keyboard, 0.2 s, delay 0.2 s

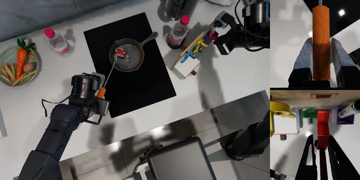R 316 719 301, -31 90 31, 71 0 70, 14. L -133 726 80, 8 96 26, 96 -1 -28, 22. Camera 906, 0 99 16, 100 0 0

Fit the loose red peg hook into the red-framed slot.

R> w1 x14 L> x22
